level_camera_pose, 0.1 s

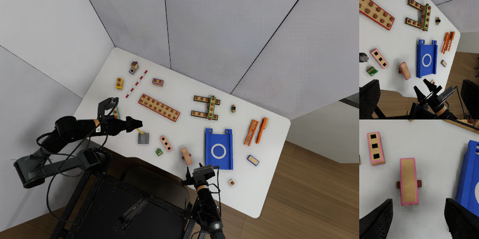R 72 1033 -13, -20 70 68, 96 -1 29, 58. L -188 749 149, 64 74 20, 76 -65 0, 93. Camera 1151, 0 97 22, 100 0 0
R518758247480570568596499529058 L453687287564574520576435500093

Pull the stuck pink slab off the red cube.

R514764250475570567594500535058 L470692286561579503578439513089
